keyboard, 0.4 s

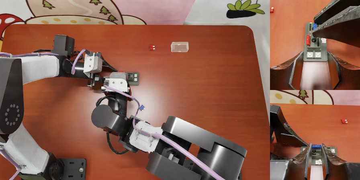R -45 605 202, 4 12 99, 100 -5 -4, 18. L -77 657 211, 97 24 -3, -2 -2 -100, 48. Camera 675, 0 97 24, 100 0 0

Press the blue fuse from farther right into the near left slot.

R> f6 x15 L> x10
